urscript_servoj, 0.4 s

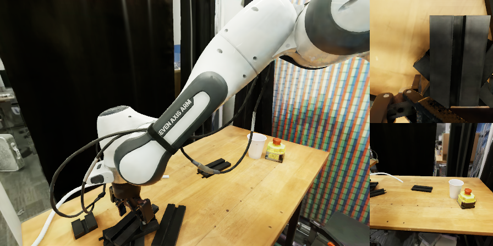R joints 17 36 23 -104 -18 135 -63, 513 403 40, 0 0 -100, -92 -39 0, 84. Camera 85 488 494, 78 -51 -35, -56 -83 -4
servoj([0.2968, 0.6218, 0.4050, -1.8073, -0.3228, 2.3591, -1.1060])
rq_move(2)

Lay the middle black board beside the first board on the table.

servoj([0.2934, 0.6233, 0.4074, -1.8055, -0.3125, 2.3570, -1.1131])
rq_move(131)
